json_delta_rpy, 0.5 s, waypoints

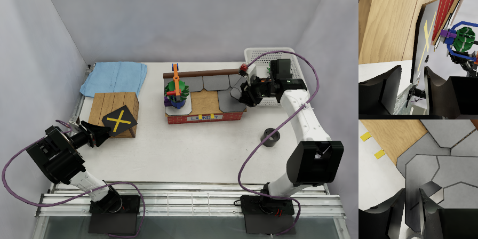R 383 -217 214, 46 62 -64, 81 -58 3, 22. L 289 361 101, 71 -63 -31, 25 -18 95, 37. Camera -157 10 958, 51 3 -86, 1 -100 -4

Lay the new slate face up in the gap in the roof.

{"right": {"position": {"x": 107.3, "y": -112.3, "z": -23.1}, "rotation": {"roll": 3.1, "pitch": 7.5, "yaw": -38.6}, "grip": 0.11}, "left": {"position": {"x": -0.5, "y": -4.4, "z": 3.8}, "rotation": {"roll": 0.8, "pitch": -1.1, "yaw": -0.3}, "grip": 0.00}}
